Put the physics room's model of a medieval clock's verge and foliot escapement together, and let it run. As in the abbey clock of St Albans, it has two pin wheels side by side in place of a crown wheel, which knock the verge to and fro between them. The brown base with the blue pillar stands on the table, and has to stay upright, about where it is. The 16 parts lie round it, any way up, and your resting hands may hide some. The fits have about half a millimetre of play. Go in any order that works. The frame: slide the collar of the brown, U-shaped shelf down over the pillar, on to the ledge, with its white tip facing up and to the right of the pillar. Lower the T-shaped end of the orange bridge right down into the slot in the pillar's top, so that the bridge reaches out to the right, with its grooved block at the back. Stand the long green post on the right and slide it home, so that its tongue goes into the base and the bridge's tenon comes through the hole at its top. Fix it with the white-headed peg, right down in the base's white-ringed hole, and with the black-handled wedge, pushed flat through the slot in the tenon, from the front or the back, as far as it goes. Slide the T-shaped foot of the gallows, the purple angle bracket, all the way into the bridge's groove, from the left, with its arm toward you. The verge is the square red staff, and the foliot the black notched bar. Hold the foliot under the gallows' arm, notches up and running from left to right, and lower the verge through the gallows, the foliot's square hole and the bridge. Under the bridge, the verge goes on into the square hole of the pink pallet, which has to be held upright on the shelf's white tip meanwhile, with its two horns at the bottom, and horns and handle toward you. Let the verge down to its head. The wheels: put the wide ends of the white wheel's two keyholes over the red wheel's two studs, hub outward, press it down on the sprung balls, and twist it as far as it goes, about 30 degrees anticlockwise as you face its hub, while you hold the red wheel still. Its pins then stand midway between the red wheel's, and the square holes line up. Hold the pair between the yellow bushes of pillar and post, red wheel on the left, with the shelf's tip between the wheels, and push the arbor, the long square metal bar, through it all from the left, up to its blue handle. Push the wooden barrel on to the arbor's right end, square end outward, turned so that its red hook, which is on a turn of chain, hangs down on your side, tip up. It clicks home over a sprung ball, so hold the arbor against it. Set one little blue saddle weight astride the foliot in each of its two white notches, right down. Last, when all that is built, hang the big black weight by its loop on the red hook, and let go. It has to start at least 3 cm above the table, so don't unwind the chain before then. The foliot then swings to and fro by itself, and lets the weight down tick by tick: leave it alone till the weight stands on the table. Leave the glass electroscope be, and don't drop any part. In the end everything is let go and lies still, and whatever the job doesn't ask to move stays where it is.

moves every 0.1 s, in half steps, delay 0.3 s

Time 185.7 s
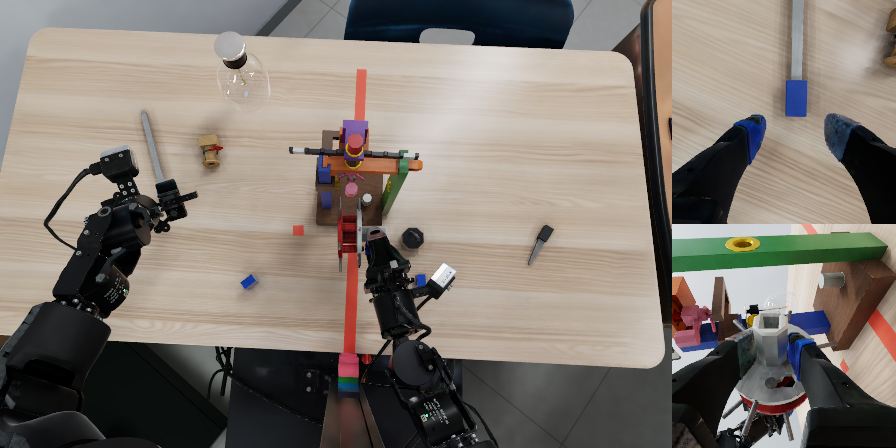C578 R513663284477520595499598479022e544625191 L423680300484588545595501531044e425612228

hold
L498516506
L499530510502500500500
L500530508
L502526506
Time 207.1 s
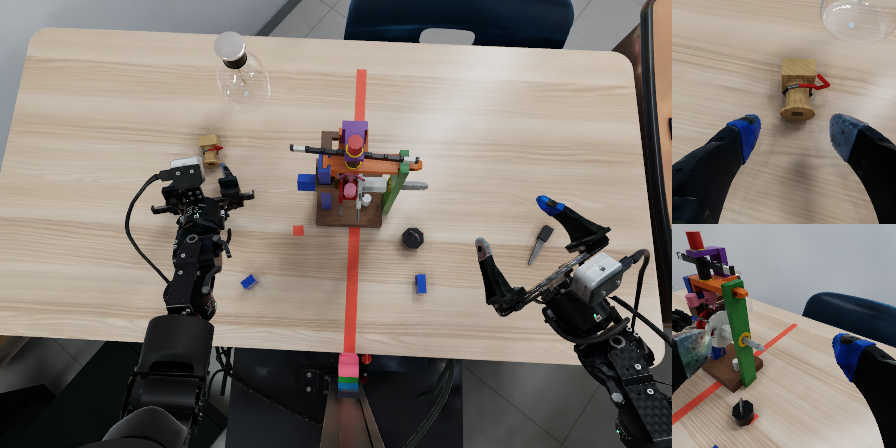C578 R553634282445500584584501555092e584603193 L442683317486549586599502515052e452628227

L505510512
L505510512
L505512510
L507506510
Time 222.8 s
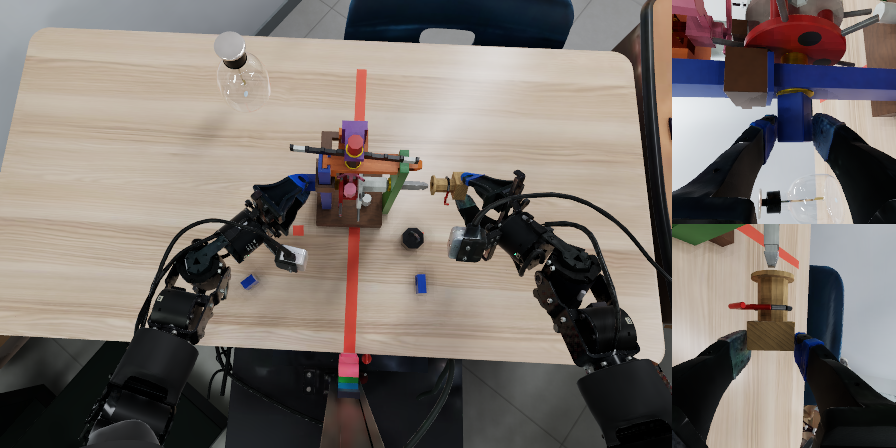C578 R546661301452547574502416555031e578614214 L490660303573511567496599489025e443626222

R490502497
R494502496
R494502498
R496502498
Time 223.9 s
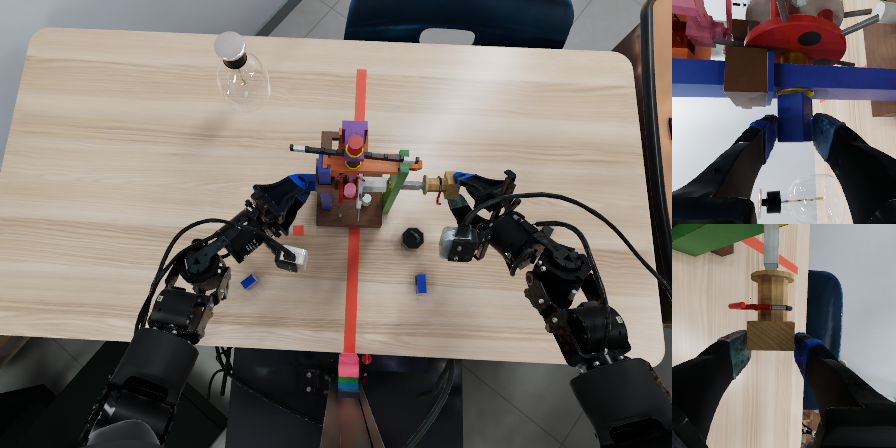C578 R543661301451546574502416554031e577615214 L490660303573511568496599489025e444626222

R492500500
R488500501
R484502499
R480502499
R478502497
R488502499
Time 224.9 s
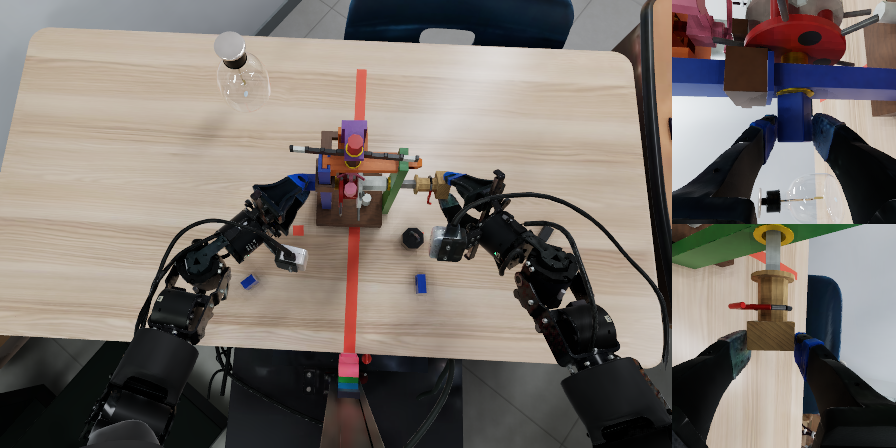C578 R540661301451546574502416554031e576616214 L490660303573511568496599488025e444626222

R486500503
R480500501
R480500501
R480500499498498502490
R482500499
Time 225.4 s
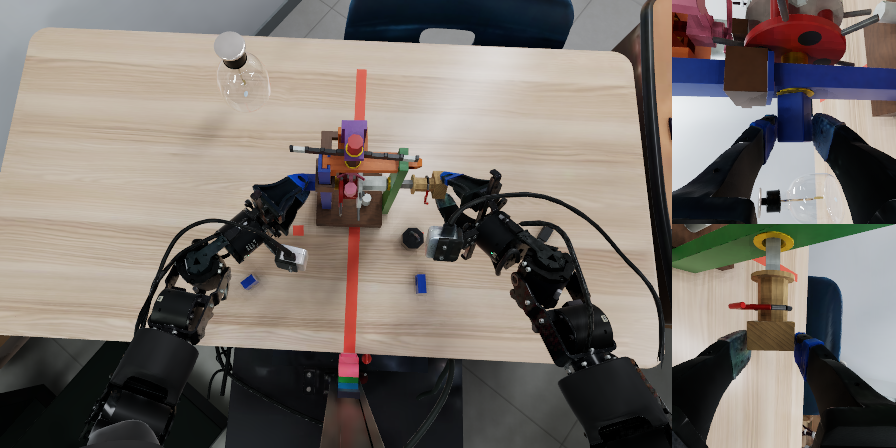C578 R538661301451546574502416554031e575617214 L490660303573511568496599488025e444626222

R482498499500496502490 L504500498500502500490
R480498497 L506500496
R480498497500496504490 L508500496500504500490
R476498497500494504490 L510498493500506500490
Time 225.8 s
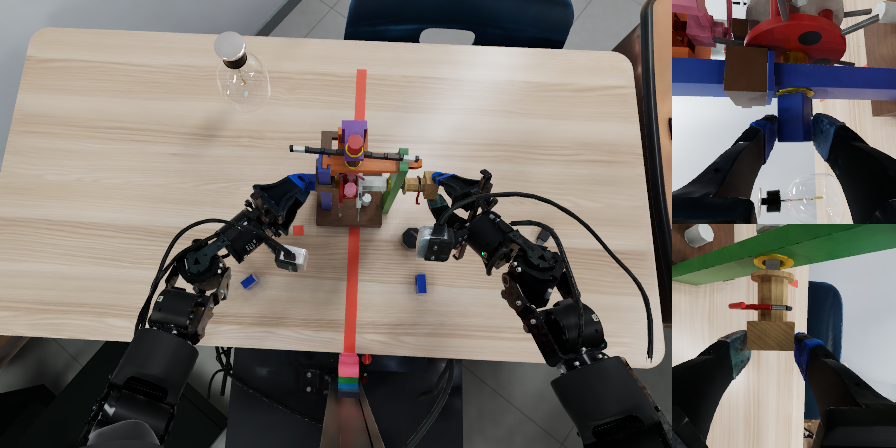C578 R535661301451546574503416554031e574617214 L490660303573511568496599488025e444626222

R480498497500494504490 L510498493
R482498497 L510498493
R484498497498496504490 L510498493
R490500499498498502490 L506498496
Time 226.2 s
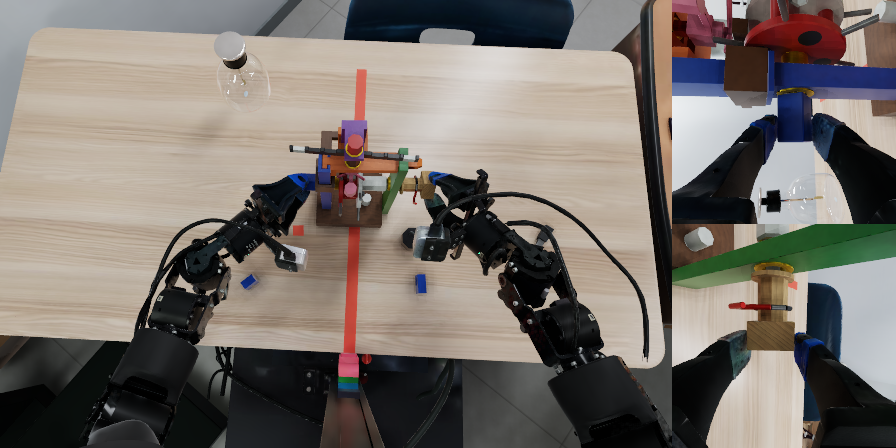C578 R534661301451546574502416554031e574618214 L490660303573511568496599488025e443626222

R496502500500500500490 L502498498502502500490
R500504500500502498490 L500500500
R502504502 L498500502500500500490
hold
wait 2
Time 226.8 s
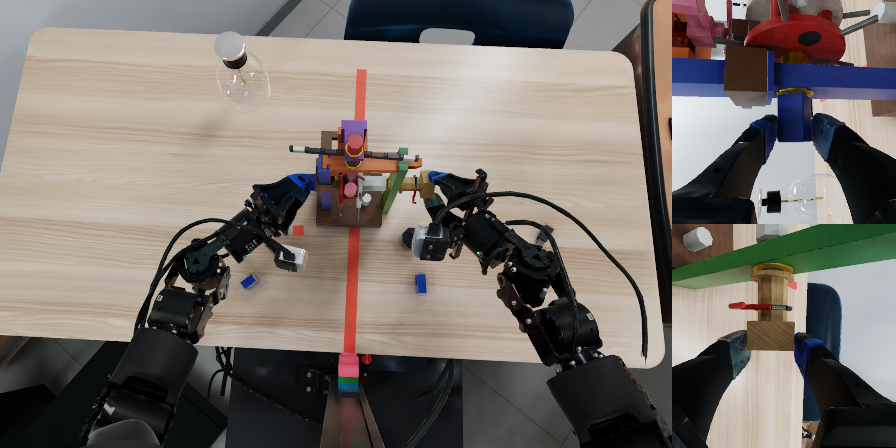C578 R534661302451546574502416554031e574618214 L490660303573511567496599489025e443626222

hold
R492500498500498502490 L504500498
R484498495502494504490 L508500496500504500490
R480498493502494506490 L512498491
R478498493500492506490 L514498491502506500490
R480498495500494506490 L514498491
R484500495500494504490 L512498493
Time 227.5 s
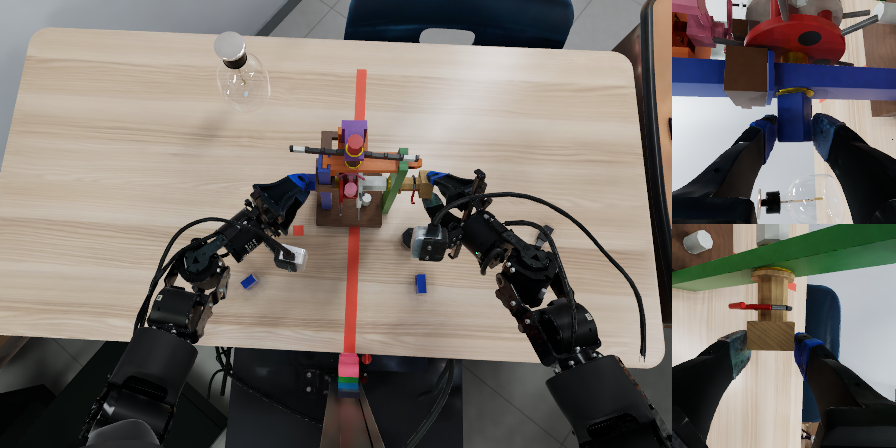C578 R533661302450545574502415553031e574618214 L490660303573511567496599488025e443626222

R486500495 L512498493
R492502496500498500490 L508498496502502500490
R498504496 L504498498
R502504498498500498490 L500498502500498500490
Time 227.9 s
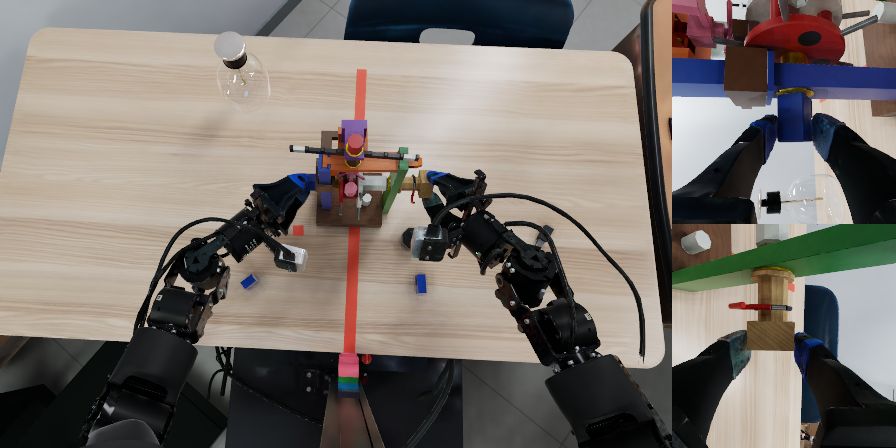C578 R533661302450544574502415552031e573618214 L490660303573511567496599488025e443626222

R504502500 L498500502
R504502500
R504504500
R502504498
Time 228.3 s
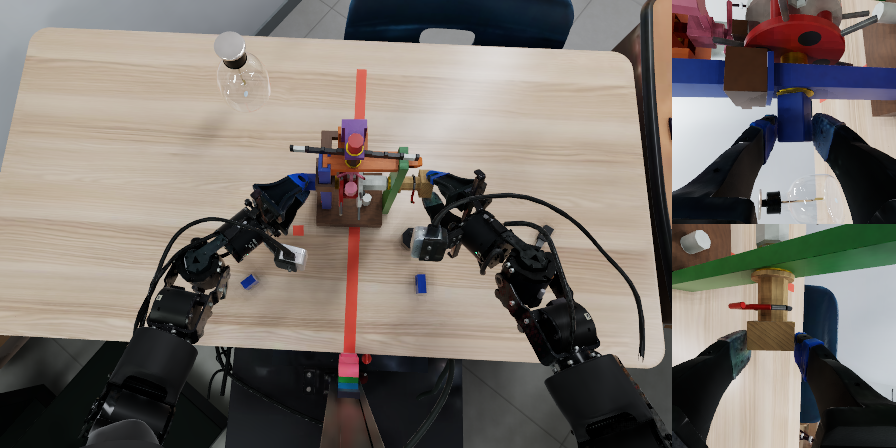C578 R533661302450544575502415552031e573618214 L490660303573511567496599488025e443626222

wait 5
R502502500500500500514 L500500500500500500514
R502500502 L502500502
R502500500 L500500502500500500506
R502494504504502500494 L498504500
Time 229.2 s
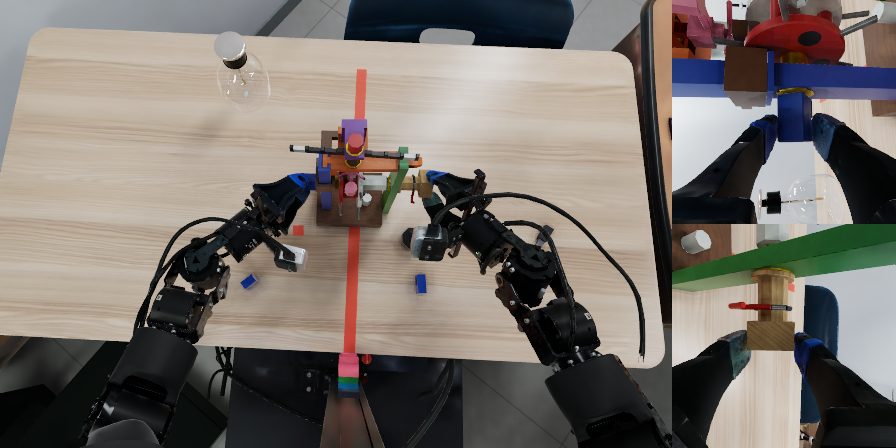C578 R533661302450545574502415552031e573618215 L490660303573511567496599488026e443626222

R502494504 L496508498496500500506
R502494504 L496506498498500500508
R502496504 L498504498
R502498504 L498504498
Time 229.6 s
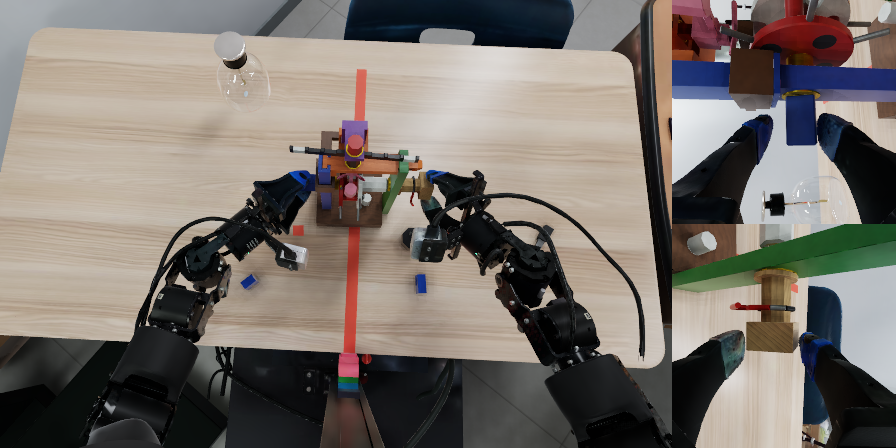C578 R533662301450545574502415553037e573618215 L490659303573510567496599490037e444626222

R502498502
hold
R506496496500500502506 L494500492
R511494489500500502506 L487498485
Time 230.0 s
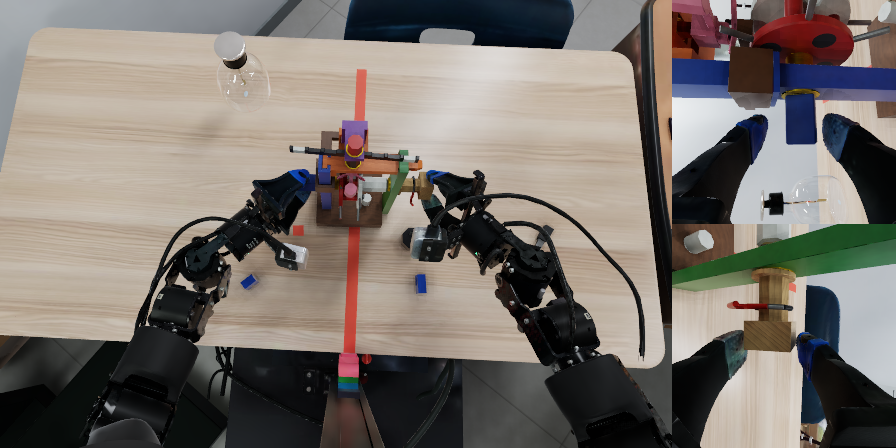C578 R533662302450545574501415553036e573618214 L490659303573510567496599489041e444626222

R531486476 L468494470
R548480467 L454494454498500498500
R558484469496516508500 L446486457483498485509
R559490473493530518500 L446480467470496471509
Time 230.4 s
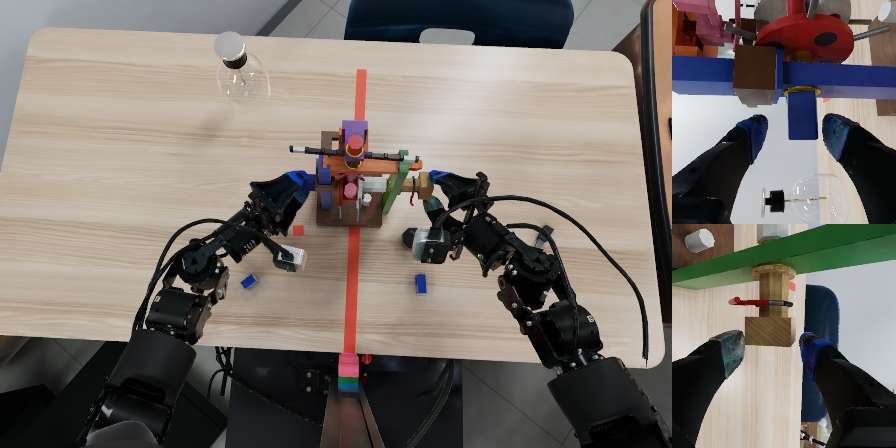C578 R534661300450544574502415552041e574617213 L489658302573509567497599490041e442626221

R553498475491544528500 L449470479464494460513
R555504479490552535500 L451466483460494454508
R551506479488554537500 L453462484459494452512
R551506481490554537500 L453462484460494454508
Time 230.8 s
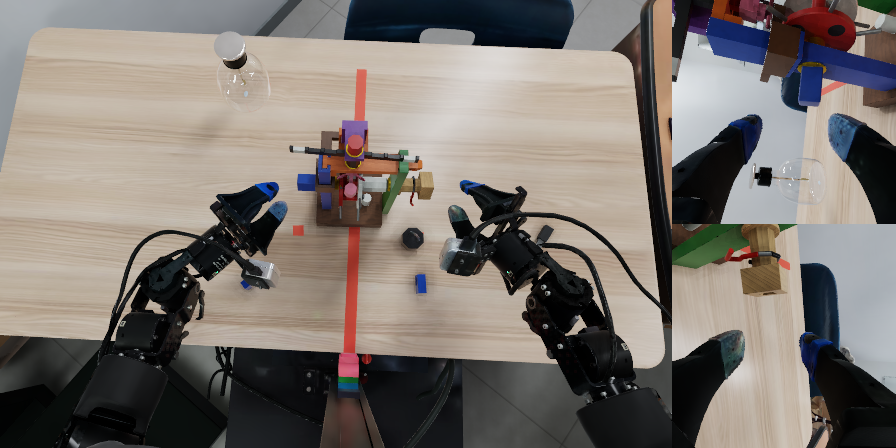C578 R545657296457542580518417553041e578614206 L479654296573507568514596476051e436623214

R551506481492554536500 L453462484458494454512
R553512481490556539500 L455462484457494452509
R551516481490556539500 L455462484459494452512
R551518483490556537500 L455466484458494454508
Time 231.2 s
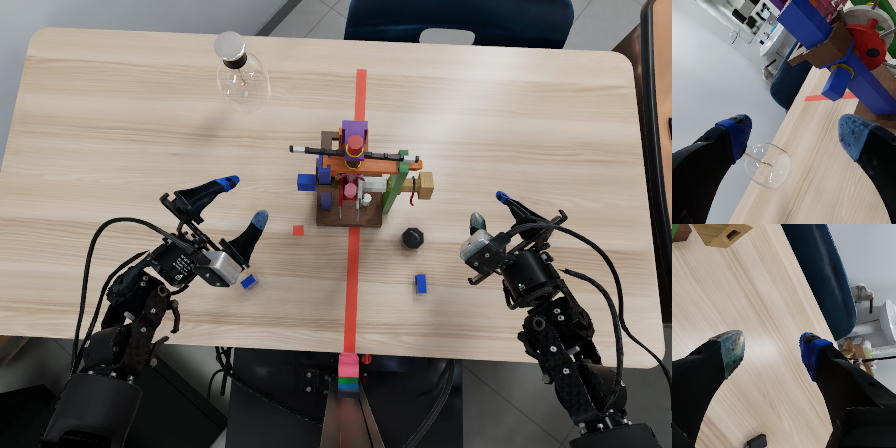C578 R558658292483540590560432542041e573616197 L469646293571501570550569448068e432620208

R551524483490556537500 L455468486458494456512
R553528483492556536500 L457466486460494456508
R553534483492556536500 L467472488468496466508e467462486
R553540483492556536500 L475480489475498473505e460456492
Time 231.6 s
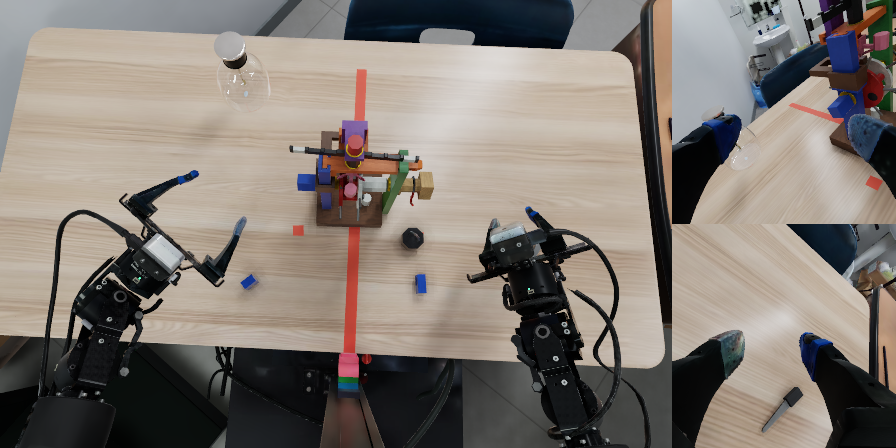C578 R567662290504545589585451520041e567619193 L461639291568498573569534436082e428616204

R553542487492558536500 L489496489486502491500
R553544487492558536500 L500502492494502500500
R549542487494554536500 L504502496
R548542490494552534500 Le477474513
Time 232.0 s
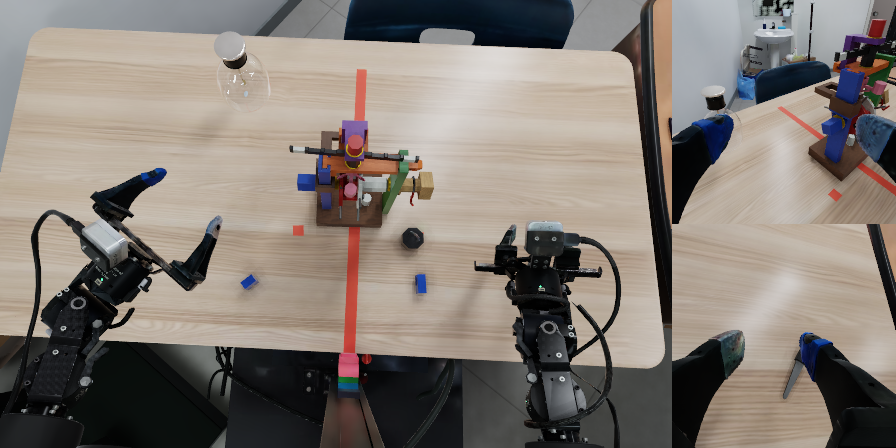C578 R578669286525555580596475487041e559623193 L455633290564496576577502436092e424611202

R540534492493544526500 Le471470518
R530524496495534522500 L506506494498506504500
R514512501499518512500
R506502502502506504500
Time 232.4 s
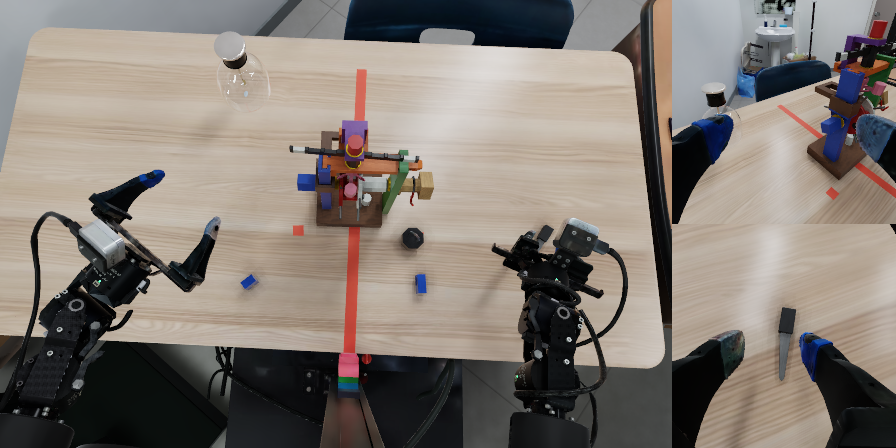C578 R589679282538569562587497451041e554626199 L455633289565498576576501435092e421608202

hold
hold
hold
hold
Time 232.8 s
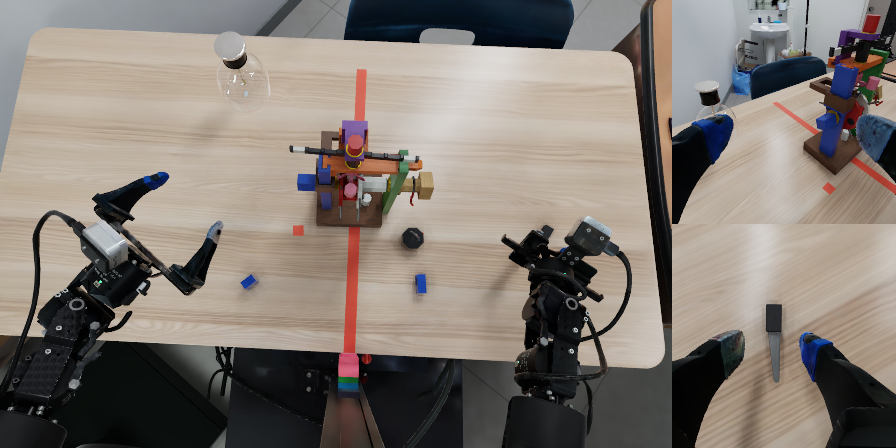C578 R590680282539571559583500444041e553627202 L455633288566499575575502434092e420606203

hold
hold
R502518506
R505530512
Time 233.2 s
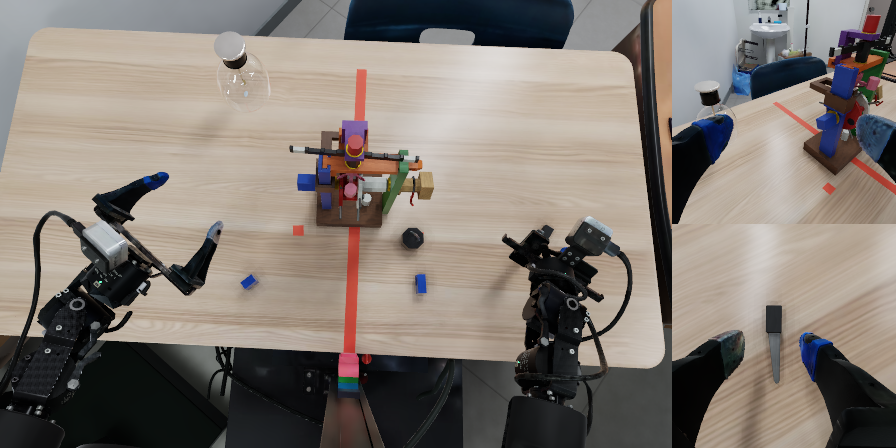C578 R590680282539571559583501444041e553627203 L455633288566499575575502434092e419606203

R503528512498498500500
R503520514
R503518512
R503516510
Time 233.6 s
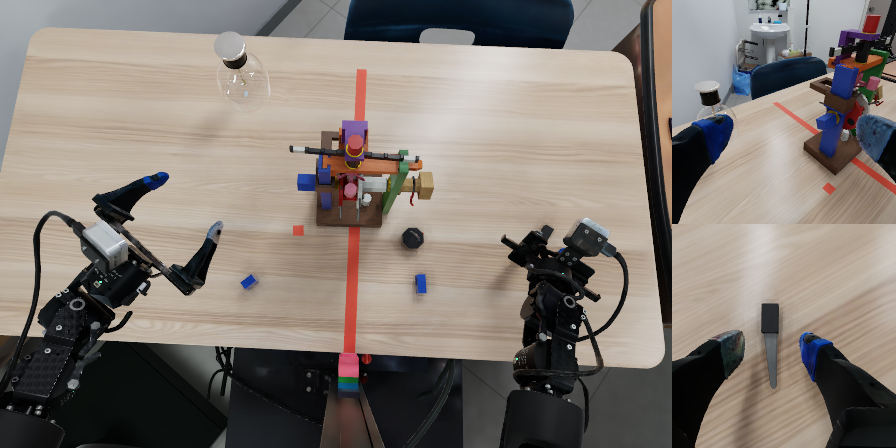C578 R591684283539571559583501444041e553628205 L455633288566498575575502434092e419606203

R501512510
R503510510
R503510510
R505512510
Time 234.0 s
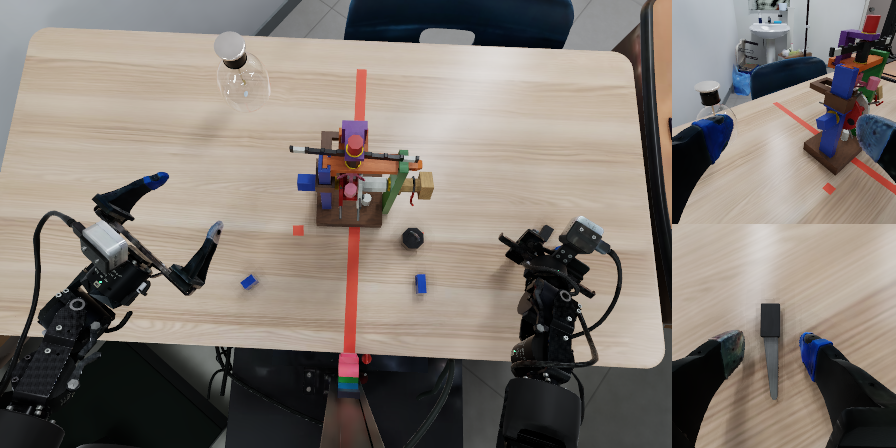C578 R592688284539571559583501444041e553628208 L455633288566498575575502434092e419606203

R504508508
R502502506500498498460
R502498506502498498460
R502498502500498498474
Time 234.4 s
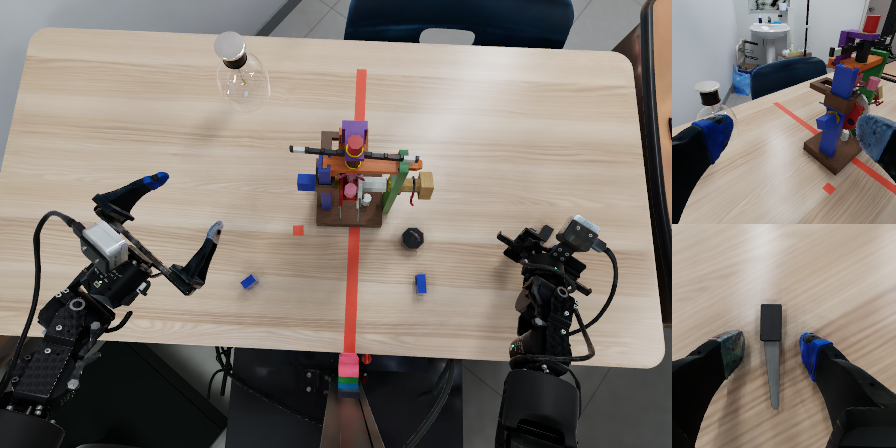C578 R592691285538571559583502444041e553628210 L455633288566498575575502434092e419606203

R502498502500498498486
R502498502500498498486
R502498500500500500486
R500500500
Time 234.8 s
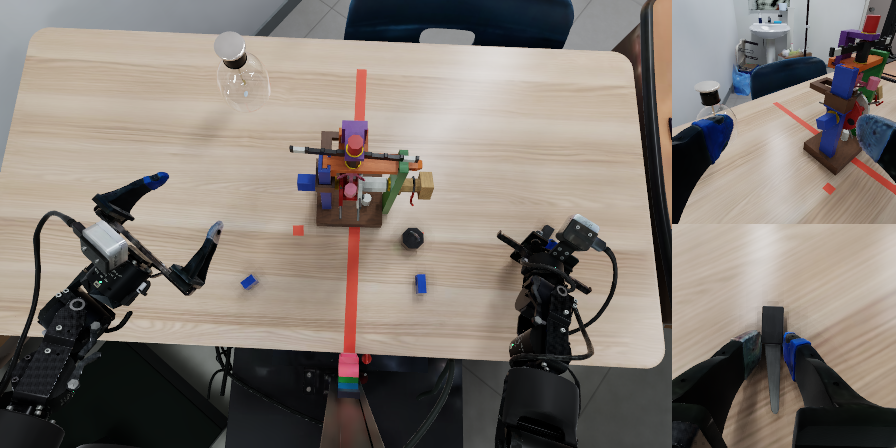C578 R592691286539570560583502444015e553628211 L455633288566498575575502434092e419606203

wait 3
R498476496 L521500489492506498494
R498452492 L543500478486512499494
R487434487508496498490 L574500458478522499486
R475432479512492497490 L589502447472528497489e474460509
R440436469526478495490 L607502436466534496481e473460521
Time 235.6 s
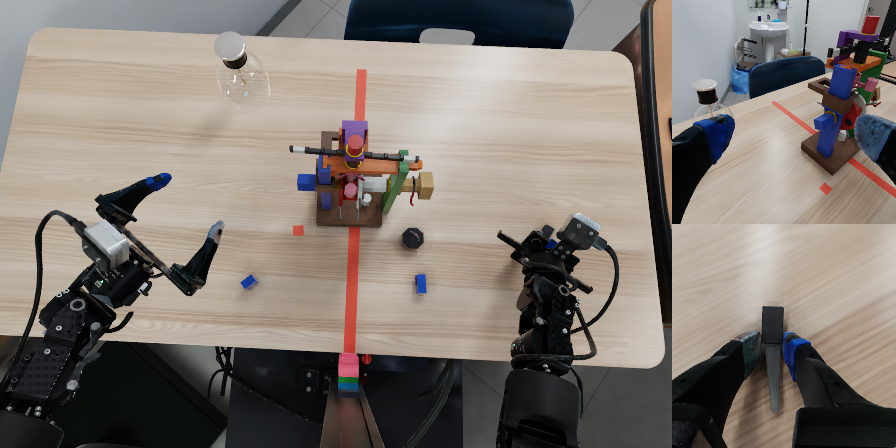C578 R591686286538571560584502445015e553627207 L459633287568501573573498432087e418604203

R412440465538466492490 L615504430462538500486
R391454452540460492490 L619498432464538498479
R387456450542458492490 L617492436468536496486
R383456452544456492490 L615486440470536494481
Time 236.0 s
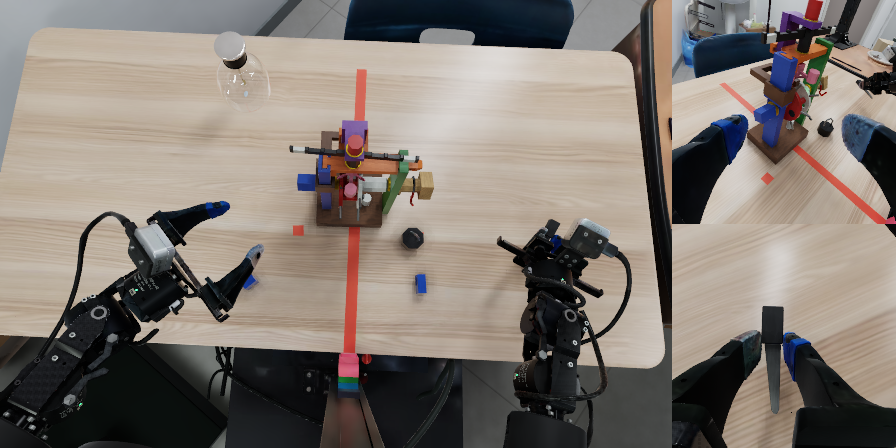C578 R584673284533559574589505456015e552626196 L475635277579514559561482423067e416600205

R385456452544456492490e509464447 L613484444470534492487
R385456454542456492490e516472465 L600486465480524493488
R385460452540452490490 L589488481490516493494
R387458454544454490490 L572492498496508492500
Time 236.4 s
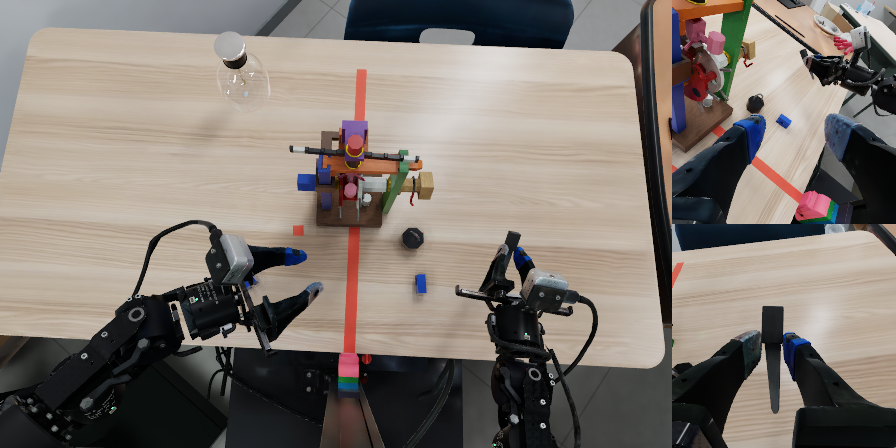C578 R563661277511527596599508486015e548620181 L497637263591527532541459419041e417603208

R390458456544454490490 L561498509500504494500
R396458461542458492490 L535500510
R406456469540462492490 L514494505
R425464478534470492490 L502496504
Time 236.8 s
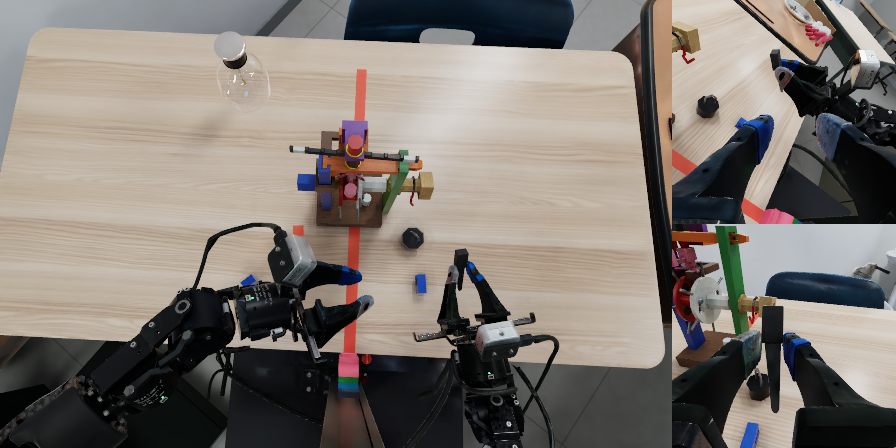C578 R540650268480494598598499520015e551617178 L512637259594527520532450419033e424613212

R441472483526476495490
R470486492514488497490
R490496499504496500490
hold
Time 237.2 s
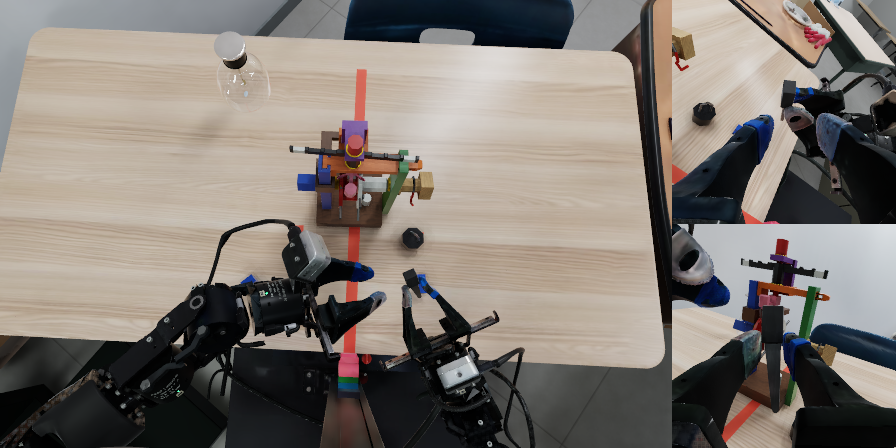C578 R521641262454471584589484543015e552618180 L515637260594526520531450419033e426616213

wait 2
L512504503
L520506505502502502500
L518502503
L516500505
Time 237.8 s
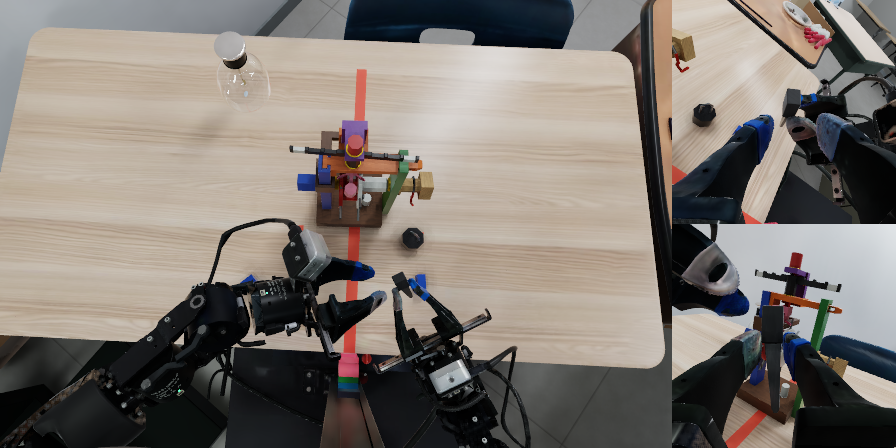C578 R520641261453470583588483544015e552619181 L515637260594526520531451419033e427617213

L514504503
L514504503
L514504503
L516504503
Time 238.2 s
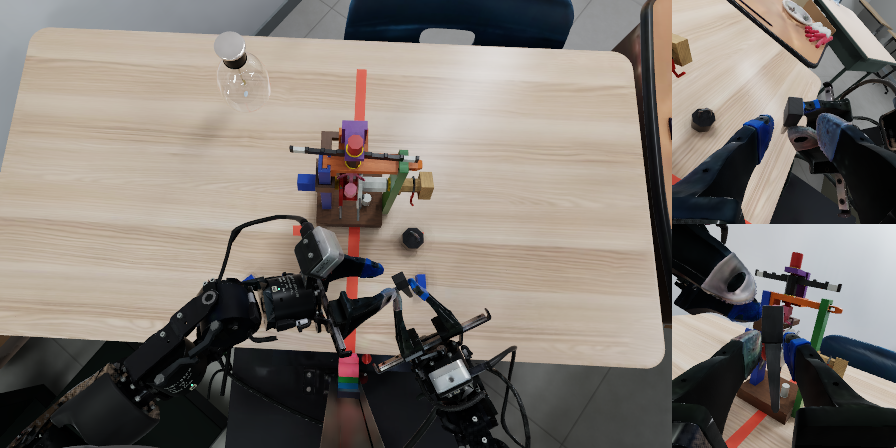C578 R520641261453470583588483544015e552619181 L518637261594527520531452418033e430619215

L516502501
L510500501500502498467
L504500500500502498467
L502500500500500500482
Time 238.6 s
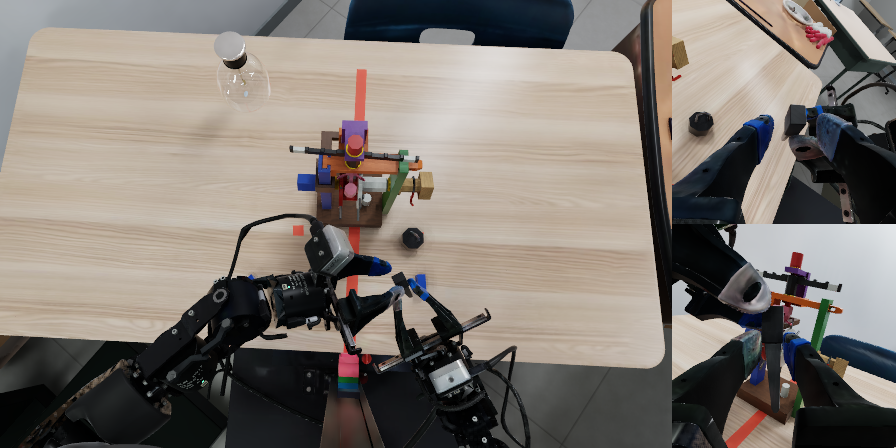C578 R520641261453470583588483544015e552619181 L521638262594527520531452418033e432620216

L500500500500500500488
L502500500500500500488
L502500500500500500488
hold
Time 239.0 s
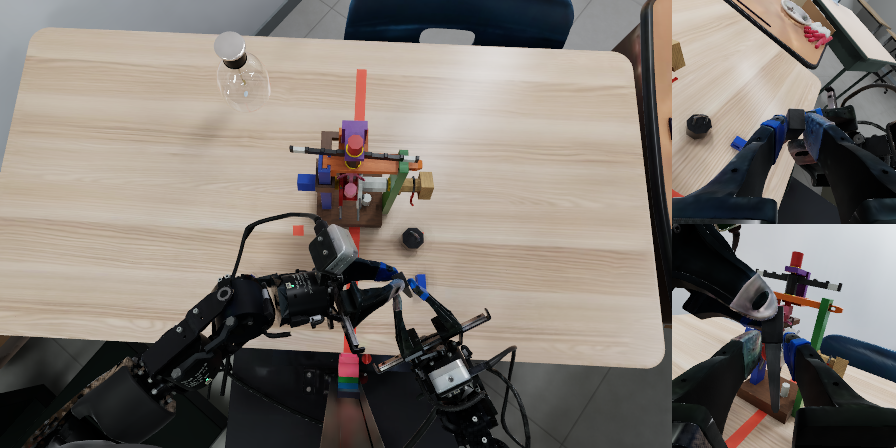C578 R520641261453470583588483544015e552619181 L522639262595526519530452418013e433621216

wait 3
R500500500500500500514
R502500500
hold
R502502502500500500494
R502502502
R502502502
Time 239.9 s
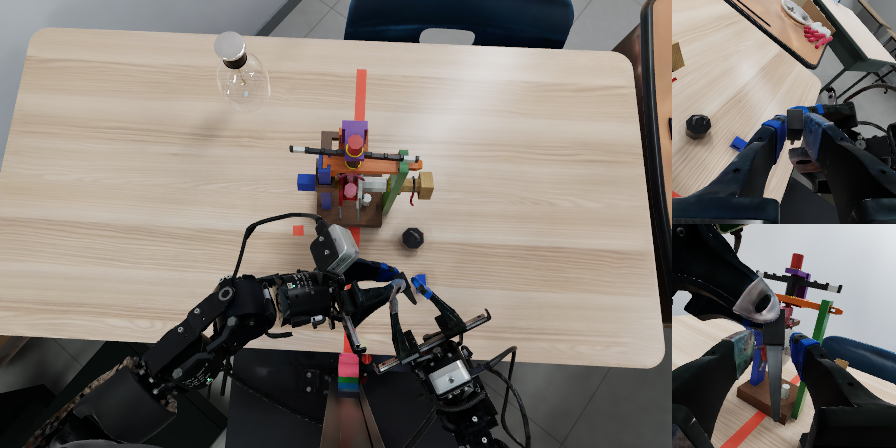C578 R520641261453469583588483544027e552619181 L522639262595526519530452418012e433621216

R502502500498500500504
hold
hold
hold
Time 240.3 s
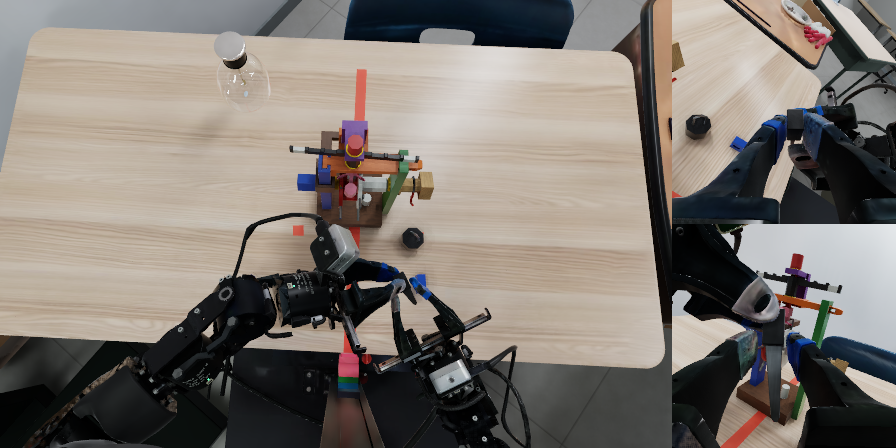C578 R520641261453469582588483544022e552619181 L522639262595526519530452418012e433621216

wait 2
R504502496
R509504489
R519512471
R526520457
R538518464494502498510 L500498502514500503490
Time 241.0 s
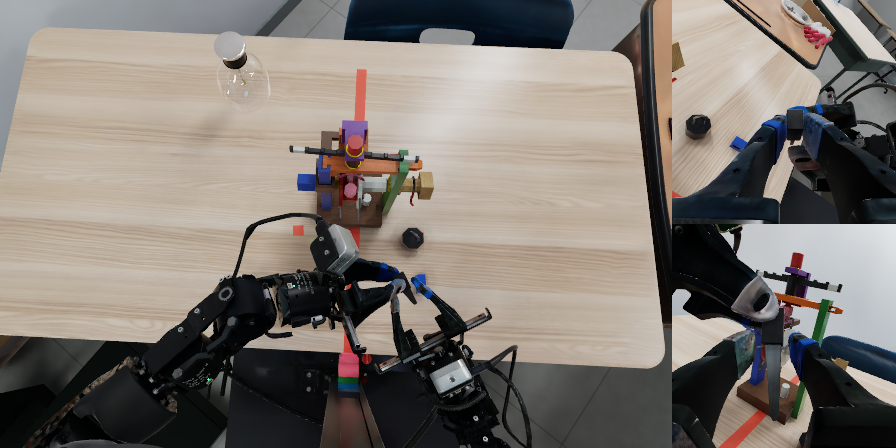C578 R520641261452469582588483545025e553618181 L522639262595526519530452418012e433621216

R549510479490500499510 L502498504526502507490
R561492523482496499523 L506496506540504508490
R569476560478494497518 L508494504551504511490
R576460584478494497529 L510494505557504513490
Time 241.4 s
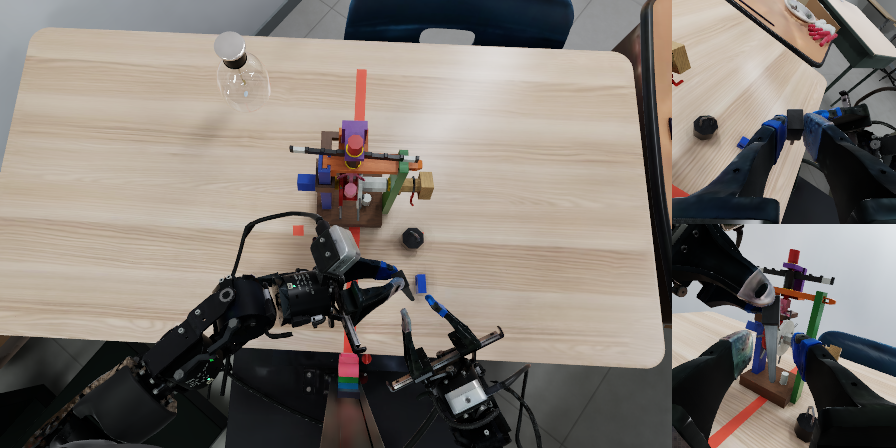C578 R526643255452471583588485545031e556616179 L522639263594528521531458415011e433621216

R579456590476492497521 L510492505559504513490
R570456584482492497526 L510494505557506513490
R564458577484492497516 L510494505557506513490
R551470559488494497516e558478545 L508496506547504512490
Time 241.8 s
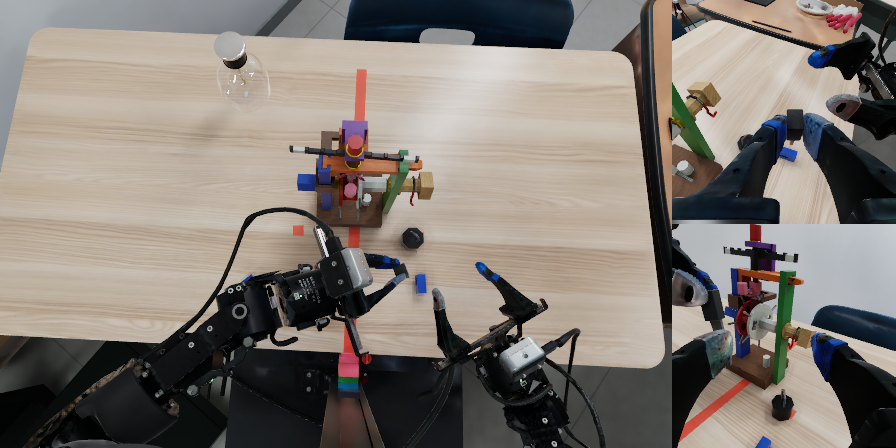C578 R542640269449490585586497551069e567612182 L522639266591528530531502405011e433621216

R541474548492496496509e556472541 L506496506538504508490
R517492523494496496505 L506496506534502508490
R504500508 L506498504532502508490
L506498504534504508490
